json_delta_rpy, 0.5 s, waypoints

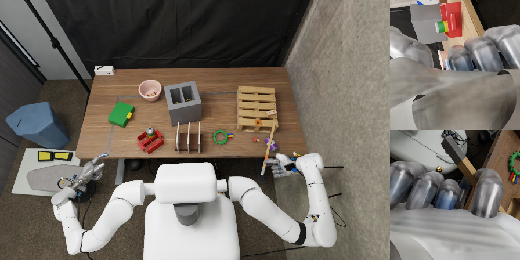R 226 -420 132, 21 91 -36, 18 33 93, 11, tips -44 -159 215, -46 -192 218, -19 -163 137, 2 -167 131, 22 -172 125. L 272 461 130, 23 -97 7, 75 13 -65, 91, tips -54 115 214, -58 225 215, -11 152 136, 10 155 132, 31 158 127. Camera -188 -30 1350, 46 -1 -89, -4 -100 -1

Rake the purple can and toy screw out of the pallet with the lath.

{"right": {"position": {"x": 50.0, "y": -2.2, "z": 10.0}, "rotation": {"roll": -11.1, "pitch": -17.1, "yaw": -5.3}, "grip": 0.00, "thumb": {"thumb_x": -0.1, "thumb_y": 0.2, "thumb_z": 0.1}, "index": {"index_x": -0.1, "index_y": -0.2, "index_z": 0.1}, "ring": {"ring_x": -0.1, "ring_y": -0.1, "ring_z": -0.1}}, "left": {"position": {"x": -0.8, "y": 0.1, "z": -0.1}, "grip": 0.95, "thumb": {"thumb_x": -0.3, "thumb_y": 0.4, "thumb_z": 0.1}, "index": {"index_x": 0.7, "index_y": -1.5, "index_z": 0.5}}}
